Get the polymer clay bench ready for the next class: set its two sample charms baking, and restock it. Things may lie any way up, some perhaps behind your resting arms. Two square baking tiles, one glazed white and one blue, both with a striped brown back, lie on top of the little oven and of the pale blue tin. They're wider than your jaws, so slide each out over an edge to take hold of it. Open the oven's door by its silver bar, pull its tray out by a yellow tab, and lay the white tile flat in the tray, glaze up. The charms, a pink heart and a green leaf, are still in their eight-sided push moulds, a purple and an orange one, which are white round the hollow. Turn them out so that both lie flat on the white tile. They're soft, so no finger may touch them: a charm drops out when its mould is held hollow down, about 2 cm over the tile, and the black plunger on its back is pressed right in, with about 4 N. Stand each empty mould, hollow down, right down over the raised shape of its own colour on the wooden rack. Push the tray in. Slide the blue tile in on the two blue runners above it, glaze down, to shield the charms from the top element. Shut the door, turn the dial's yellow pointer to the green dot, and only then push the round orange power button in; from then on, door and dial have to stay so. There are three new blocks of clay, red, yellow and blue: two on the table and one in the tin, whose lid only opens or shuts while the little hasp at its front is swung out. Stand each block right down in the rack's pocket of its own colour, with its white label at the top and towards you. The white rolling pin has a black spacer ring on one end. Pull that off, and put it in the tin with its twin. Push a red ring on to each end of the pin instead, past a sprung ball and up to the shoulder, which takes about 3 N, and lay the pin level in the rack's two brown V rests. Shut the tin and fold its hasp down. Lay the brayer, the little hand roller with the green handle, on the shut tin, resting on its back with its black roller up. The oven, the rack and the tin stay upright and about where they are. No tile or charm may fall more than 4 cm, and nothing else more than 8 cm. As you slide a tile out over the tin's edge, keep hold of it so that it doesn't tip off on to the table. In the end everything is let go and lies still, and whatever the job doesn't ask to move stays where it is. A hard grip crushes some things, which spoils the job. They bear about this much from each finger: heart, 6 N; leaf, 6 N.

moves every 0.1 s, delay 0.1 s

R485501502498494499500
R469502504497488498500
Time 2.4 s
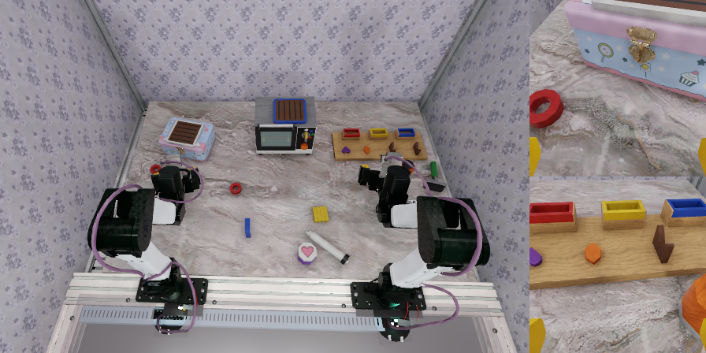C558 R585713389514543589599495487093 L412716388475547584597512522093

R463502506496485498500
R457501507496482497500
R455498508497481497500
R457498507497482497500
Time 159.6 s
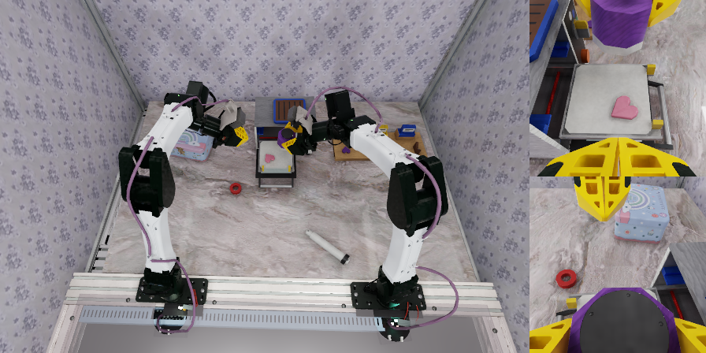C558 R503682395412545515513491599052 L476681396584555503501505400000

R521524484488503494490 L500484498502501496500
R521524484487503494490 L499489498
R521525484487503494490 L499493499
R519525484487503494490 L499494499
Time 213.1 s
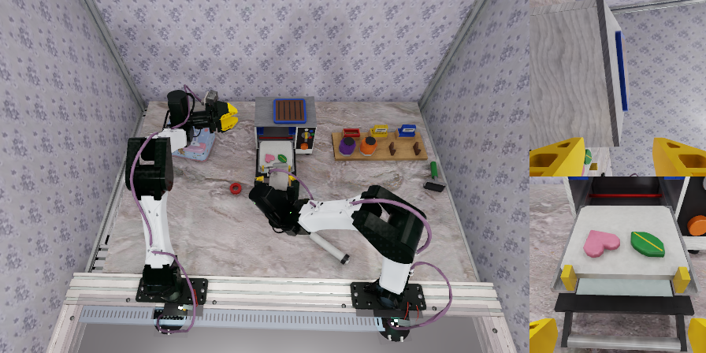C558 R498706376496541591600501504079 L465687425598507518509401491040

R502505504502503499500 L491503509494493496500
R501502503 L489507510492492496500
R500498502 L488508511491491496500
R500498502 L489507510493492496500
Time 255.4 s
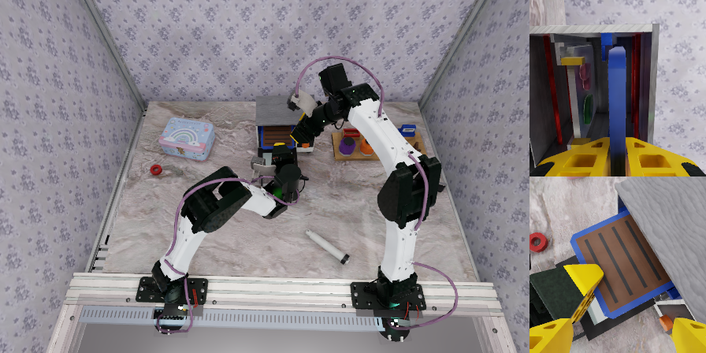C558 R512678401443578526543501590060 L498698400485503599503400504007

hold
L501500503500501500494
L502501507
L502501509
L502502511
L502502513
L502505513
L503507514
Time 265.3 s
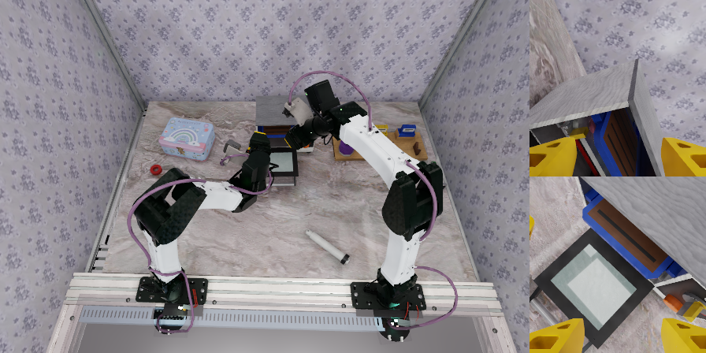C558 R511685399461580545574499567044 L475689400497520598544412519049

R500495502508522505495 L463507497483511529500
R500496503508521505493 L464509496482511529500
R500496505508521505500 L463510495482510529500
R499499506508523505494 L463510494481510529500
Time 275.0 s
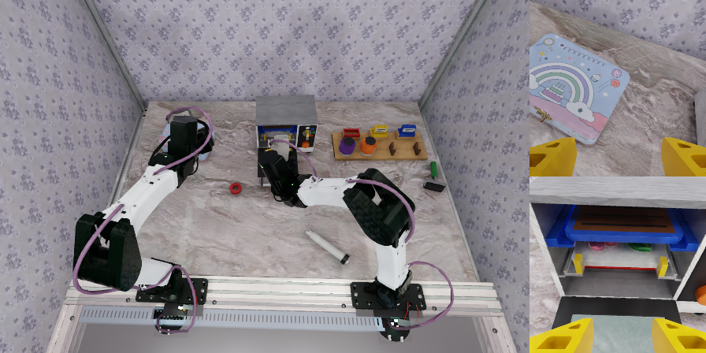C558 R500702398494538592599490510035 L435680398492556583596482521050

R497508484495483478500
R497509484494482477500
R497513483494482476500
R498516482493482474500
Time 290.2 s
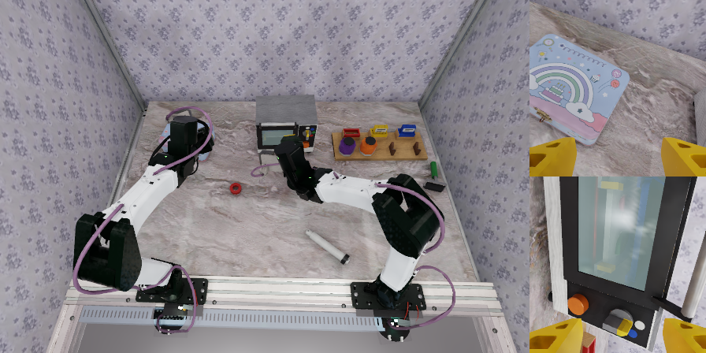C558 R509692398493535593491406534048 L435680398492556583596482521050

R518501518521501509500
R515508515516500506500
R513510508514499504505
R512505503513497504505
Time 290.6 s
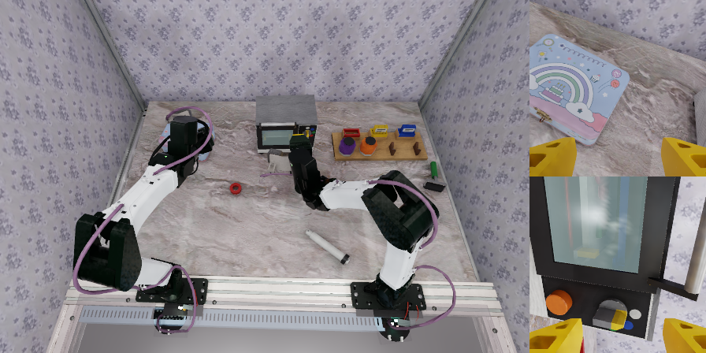C558 R516696402496523597494403523051 L435680398492556583596482521050

R512503501513497504500
R511503502511497503500
R508503501509497502500
R505502500508497502500
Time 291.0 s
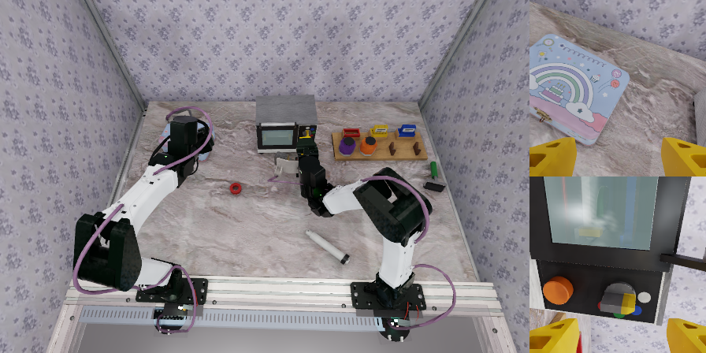C558 R521697403497514599495401514053 L435680398492556583596482521050

R504503499507497502500
R505505498506496502500
R506507498505496501500
R506506498505497501500
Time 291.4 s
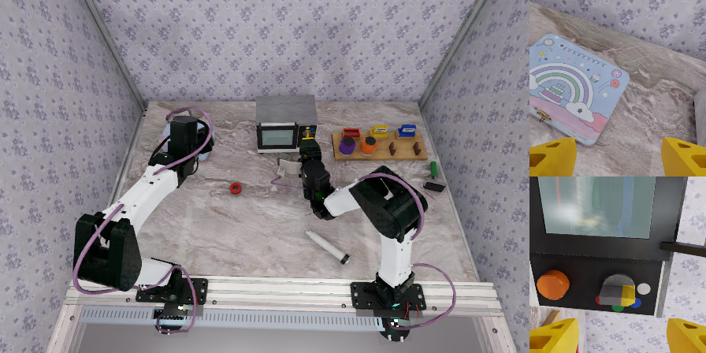C558 R523698403497510599496401510053 L435680398492556583596482521050

R503505498504497501500
R500504498503496501500
R499503498503496501500
R499504498502497501500
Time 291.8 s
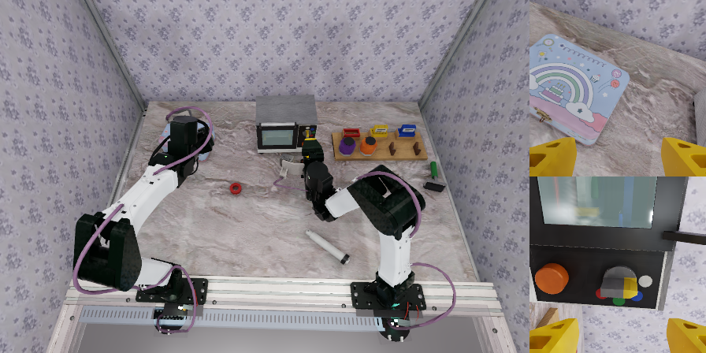C558 R524698403497507600496400507053 L435680398492556583596482521050

R499506497501497500500
R498507497500497500500
R499506498
R499503499
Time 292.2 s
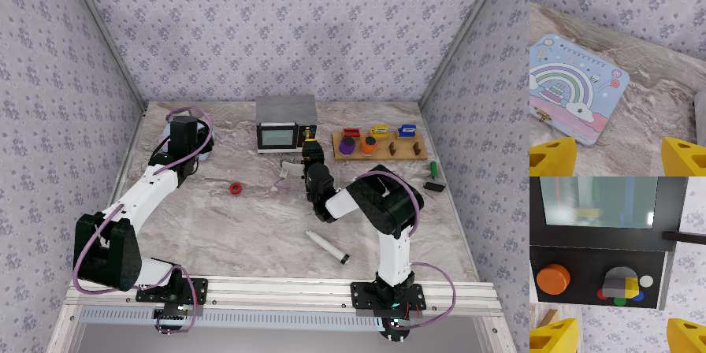C558 R524699402495507600496400507053 L435680398492556583596482521050

hold
hold
hold
R499501510502501497500
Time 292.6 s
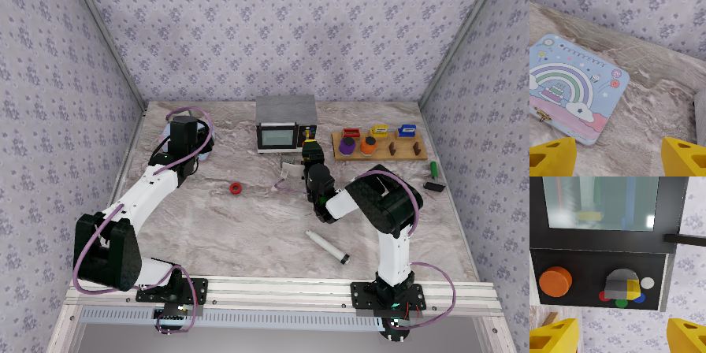C558 R524699402494506600496400506053 L435680398492556583596482521050

R499502518503501494500
R498500520504501494500
R497491521505502498500
R496486519505502502500
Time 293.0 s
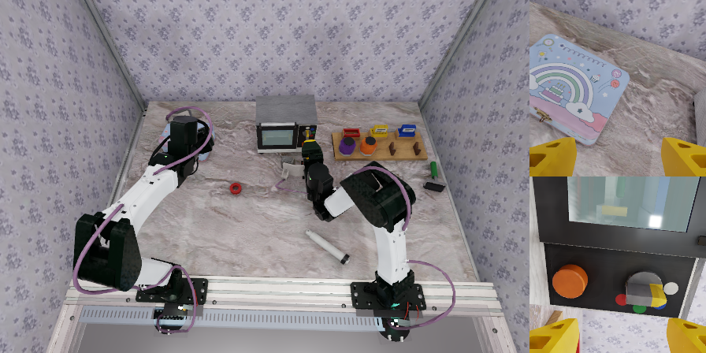C558 R525703407496507600490401506053 L435680398492556583596482521050

R495487518504502504500
R497490516503502504500
R498492513502502503500
R498492512502502503500
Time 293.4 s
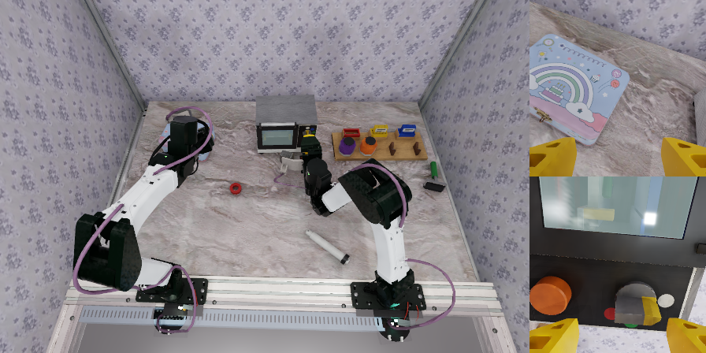C558 R524701411497504600491400504053 L435680398492556583596482521050

R498491512503502503500
R498492513503502503500
R498492512502502503500
R498491510502501503500
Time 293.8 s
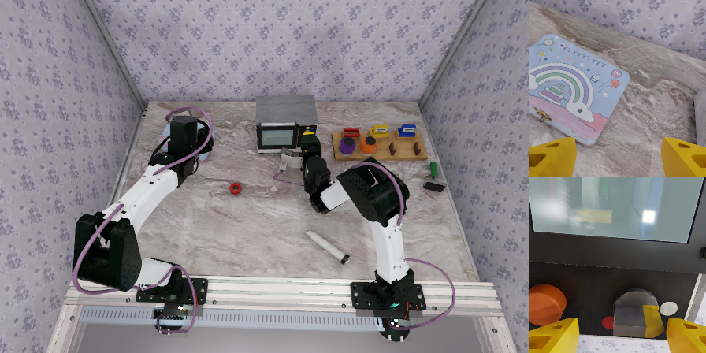C558 R524701413498503600492400503053 L435680398492556583596482521050

R498490507502501503500
R498492506502501503500
R497493505502501503500
R497493505502501503500
R497492505502501503500
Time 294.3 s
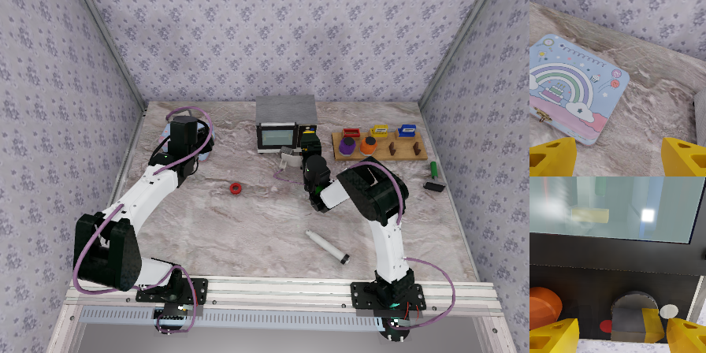C558 R524701414499502600492400502053 L435680398492556583596482521050

R498492504
R499496502
hold
hold
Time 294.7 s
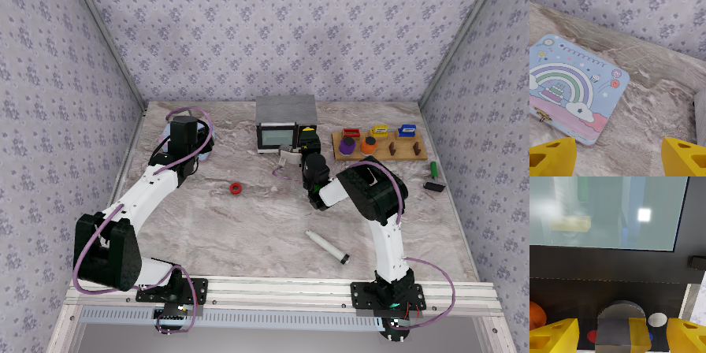C558 R523699415499500600495400500053 L435680398492556583596482521050

hold
R500500500499500500490
R501500500499500500490
R501501500499500499483
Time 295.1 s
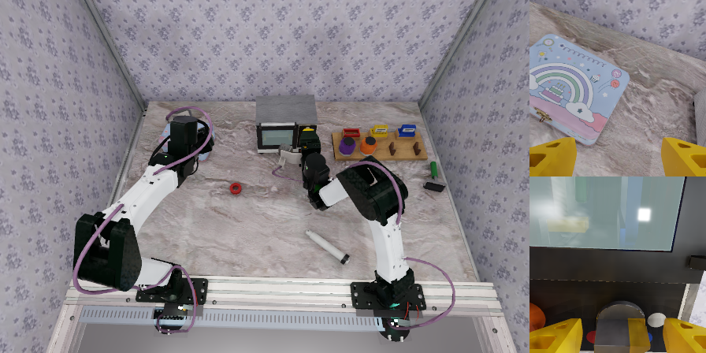C558 R523699415499500600495400500041 L435680398492556583596482521050

R500501500499500499488
R500501500499500499482
R500500499499500499488
R500500500500500499491
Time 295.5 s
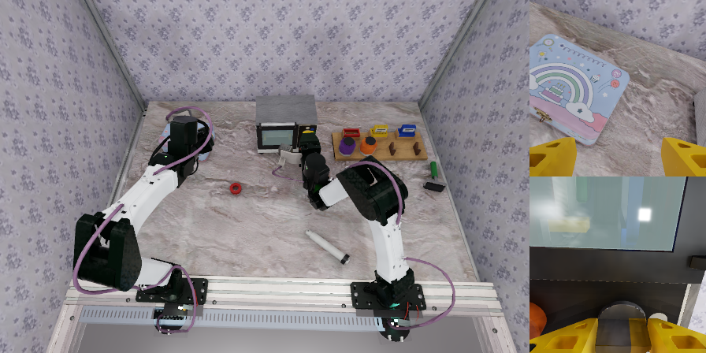C558 R523699415499501600495400501029 L435680398492556583596482521050

R500500500500500499491
R501500500499500507491
R500500500499500515490
R500500500498500521490
R500500500498500525490
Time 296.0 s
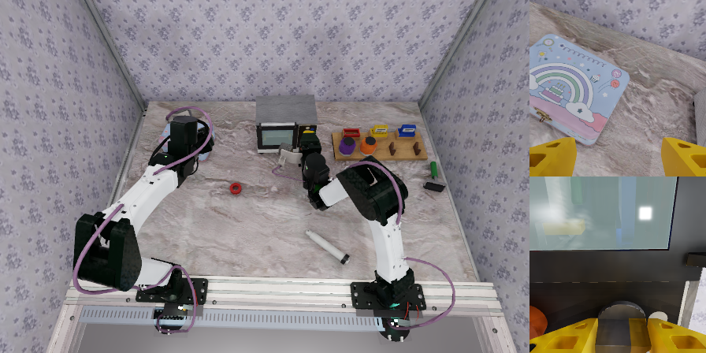C558 R524699415498501600508400501029 L435680398492556583596482521050

R501500500498500526490
R500500500498500527490
R501500500498500528490
R501500500498499528490
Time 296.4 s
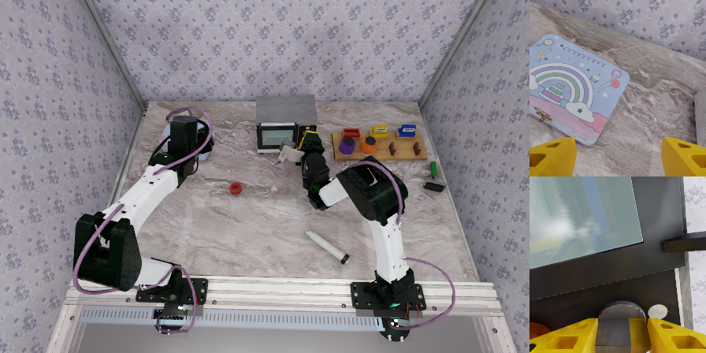C558 R524699415498501600530405501029 L435680398492556583596482521050

R501500500498499528490
R500501500498499528490
R500501500498499528490
R500500500498499529490
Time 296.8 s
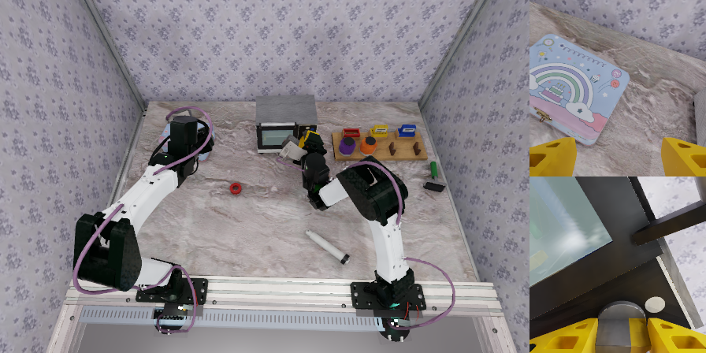C558 R524699415498501600554416502029 L435680398492556583596482521050

R500501500498499529490
R499501500498499528490
R499500500498499528490
R499501500498499528490
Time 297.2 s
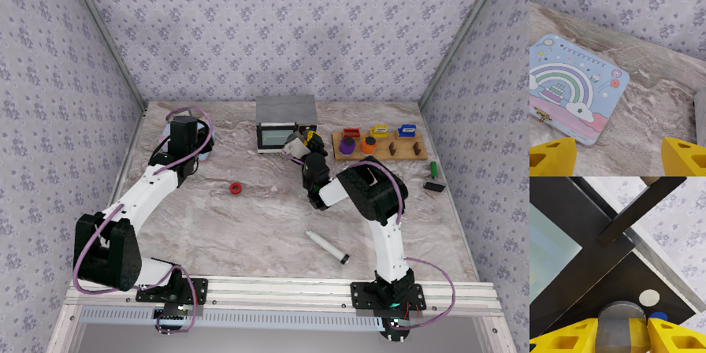C558 R524699415498501600575434502029 L435680398492556583596482521050

R499501500498499528490
R500501500498499528490
R500501500498499528490
R499501500498499528490
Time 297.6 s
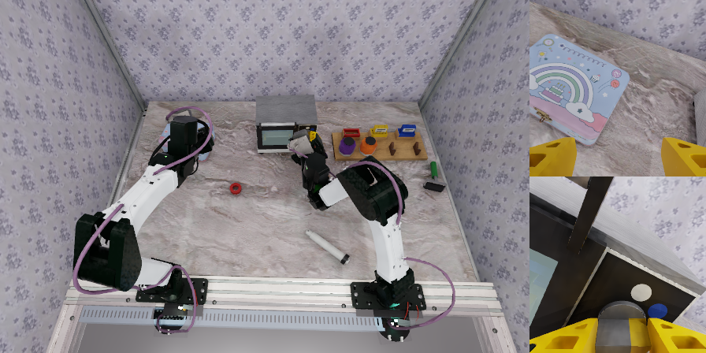C558 R524699415497500600591460502029 L435680398492556583596482521050

R499501500498498528490
R499501500498498528490
R499501500498499528490
R500501500497499527490
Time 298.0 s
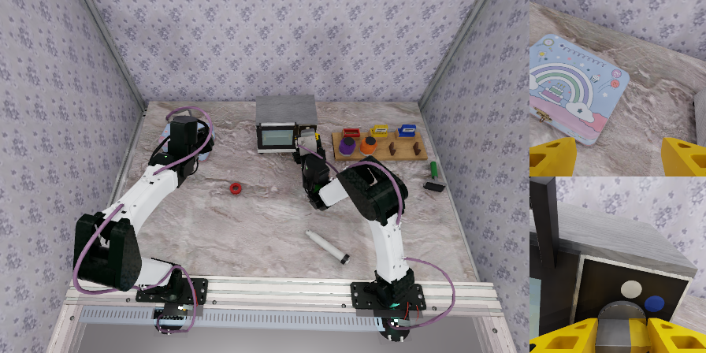C558 R524699415497500600599486503029 L435680398492556583596482521050

R500501500498499520490
R499501500498499512490
R499501500498499505490
hold
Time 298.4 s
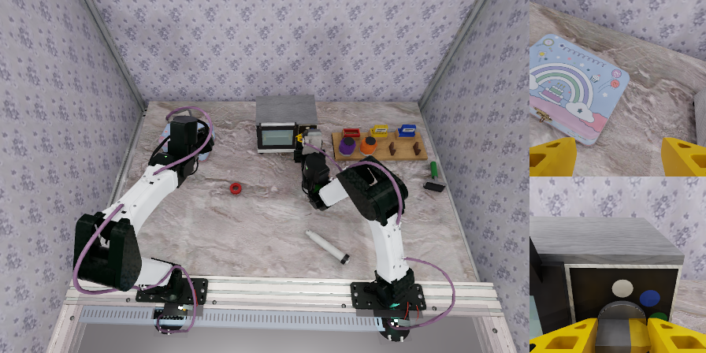C558 R524699415497500600600499503029 L435680398492556583596482521050

R499501500499499501514
R500501499499499500508
R499500499499499499522
R499497500500499500515
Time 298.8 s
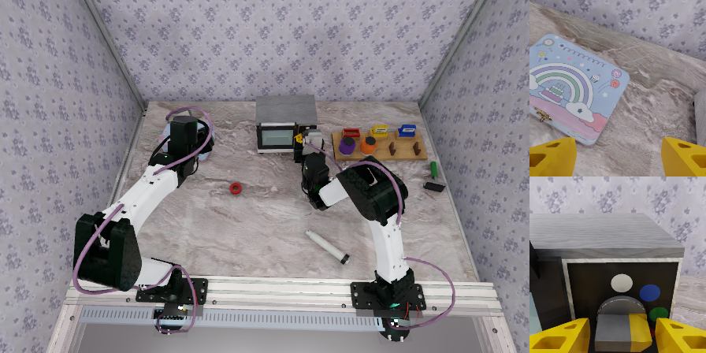C558 R524701415497502600600499503049 L435680398492556583596482521050

R499496490500498500509
R499495482500497499500
R499494482
R500493480500497500500
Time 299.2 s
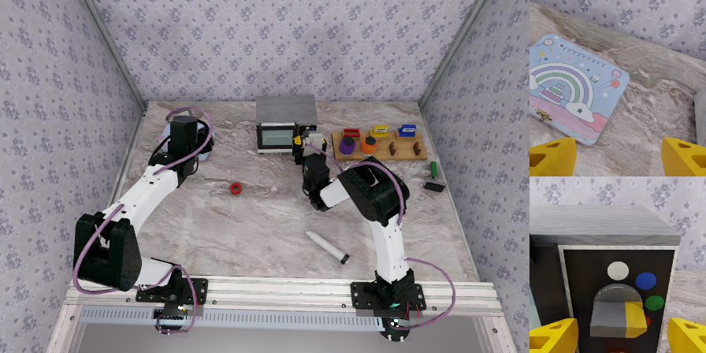C558 R526701413497504600600498503054 L435680398492556583596482521050

R497493480500496500500
R497494478500496499500
R497495481500496499500
R497496483500497500500
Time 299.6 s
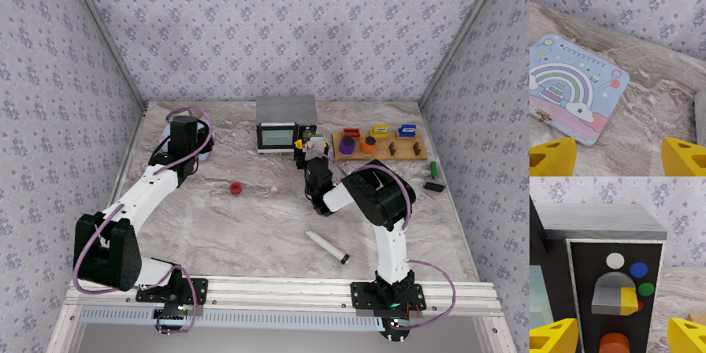C558 R525701408495506600600497505054 L435680398492556583596482521050

R497496484500497500500
R497496485500497500500
R498496485
R499496486
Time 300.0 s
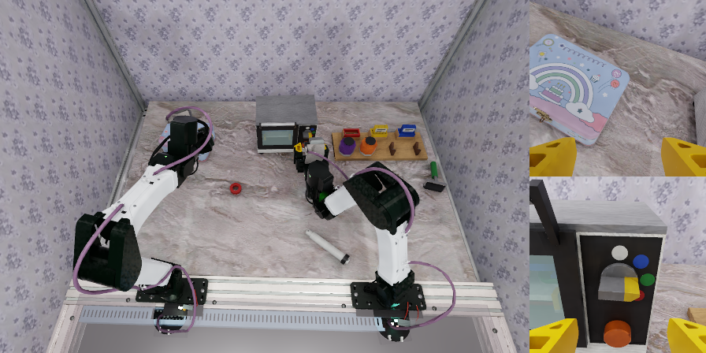C558 R525701405494507600600497507054 L435680398492556583596482521050

R499496489
R499495491
R499495493
R499495493
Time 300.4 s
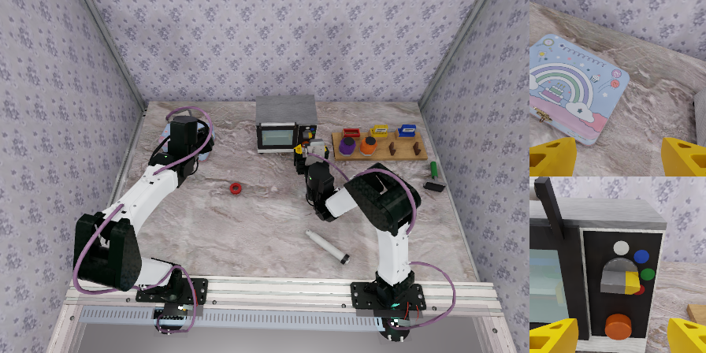C558 R525701404493507600600497507054 L435680398492556583596482521050

R499495493
R499495493
R499495495
R499495497
R500495499
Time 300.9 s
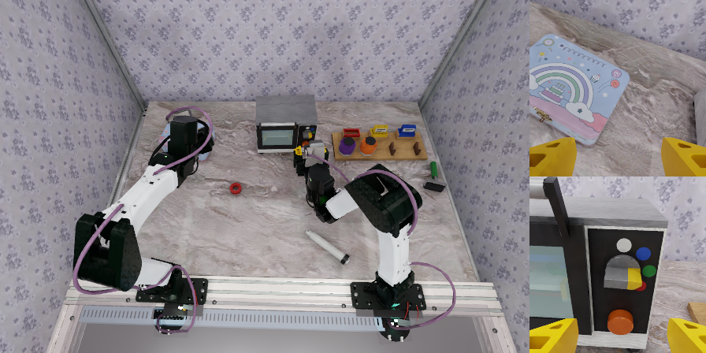C558 R524701403492508599600497508054 L435680398492556583596482521050

R500495499
R500496500
R500497500
hold
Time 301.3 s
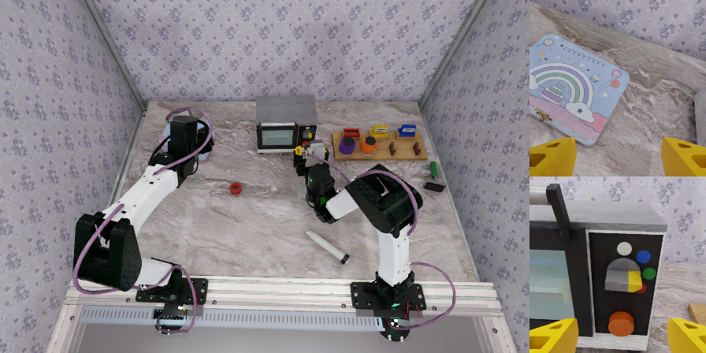C558 R524700402492506600600498508054 L435680398492556583596482521050

hold
hold
hold
hold
R501512504497501500482
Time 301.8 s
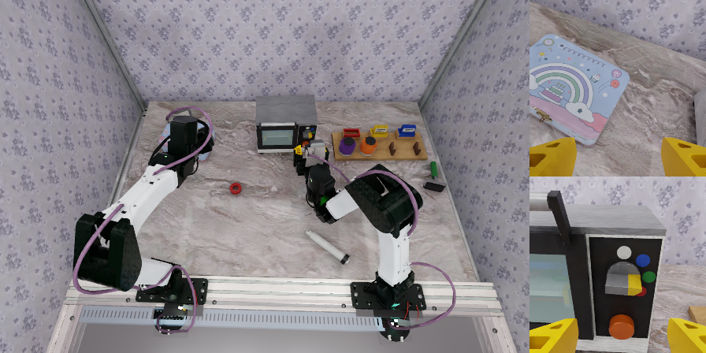C558 R524699403492505600600498508054 L435680398492556583596482521050

R502523508495503502482
R502534512493504502473
R501543516491504502481
R502537515492504501490
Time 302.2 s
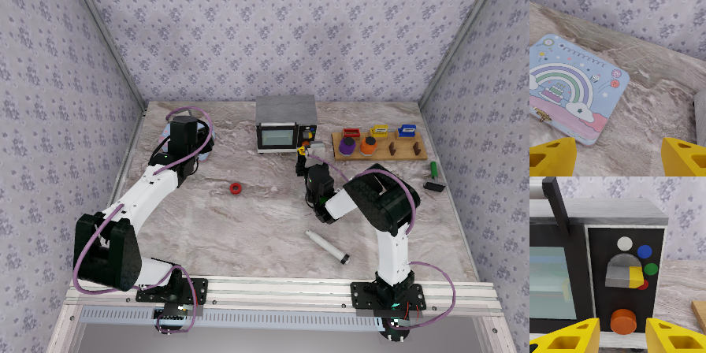C558 R524704404492509599600500508018 L435680398492556583596482521050

R501532514493503500481
R500530514494503500482
R500533515493502499500
R502532512493502498500
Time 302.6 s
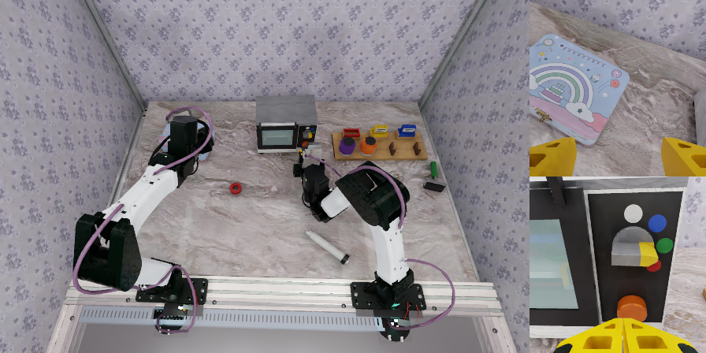C558 R522709406492511599600502508000 L435680398492556583596482521050

R503527513494502497500
R502523514494501496500
R501522514494500495500
R503521513495501496500
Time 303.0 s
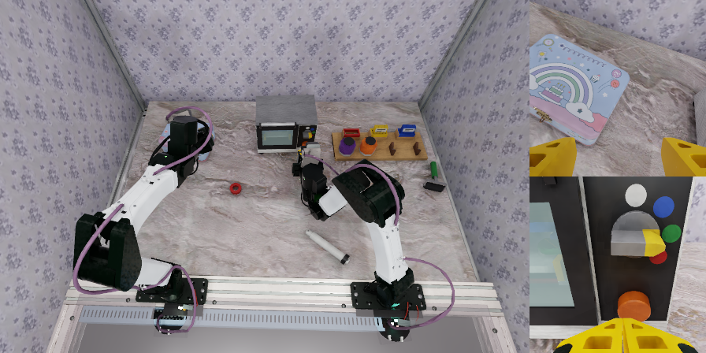C558 R522710408493511599600503506000 L435680398492556583596482521050

R504521513495502496500
R504520514496502496500
R505519513496502497500
R505520511495502496500
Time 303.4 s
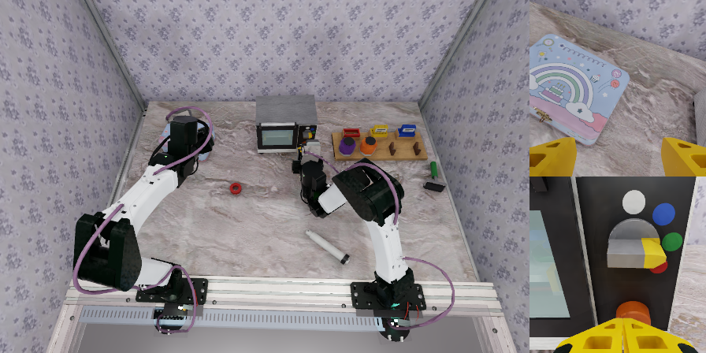C558 R523710410494510599600503506000 L435680398492556583596482521050

R504521508495501496500
R503521507495501496500
R503522507495501496500
R503522507495501496500
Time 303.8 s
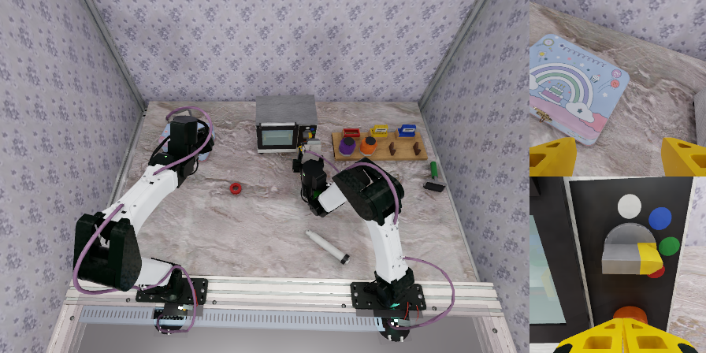C558 R523711411495511599600503505000 L435680398492556583596482521050

R503519505495501496500
R502512502497500497500
R499504501
hold
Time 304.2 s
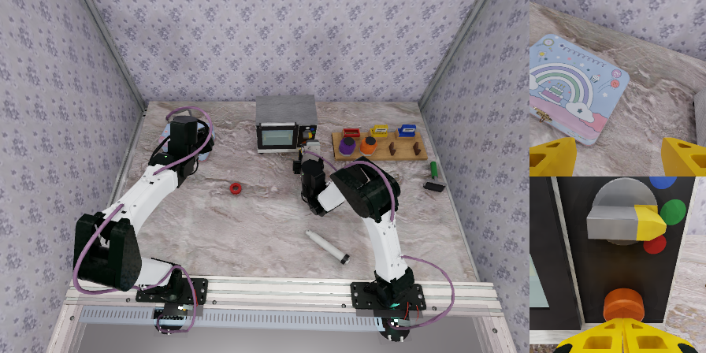C558 R524715412496515599600500504000 L435680398492556583596482521050

hold
hold
R500500502
R500500505501501501500
R500500507
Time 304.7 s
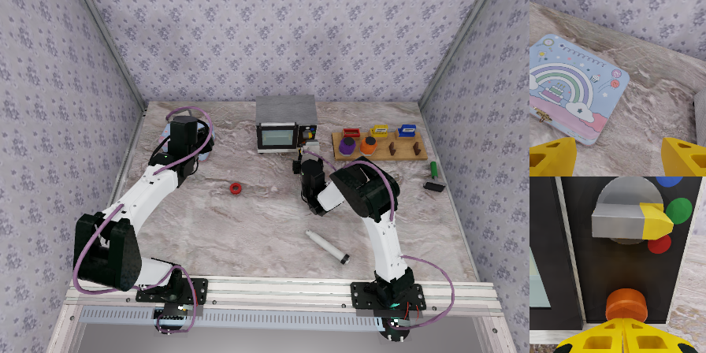C558 R523715413496514599600500504000 L435680398492556583596482521050

R501500508
R501500508
R501500509501502501500
R501500510
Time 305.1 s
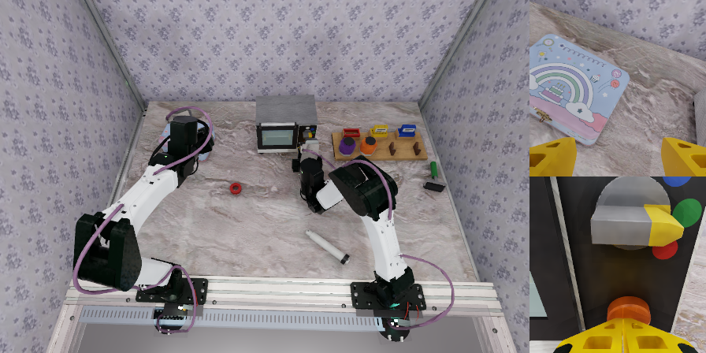C558 R523715415496514599600500504000 L435680398492556583596482521050

R502501510
R501500508
R501500508
R501500508
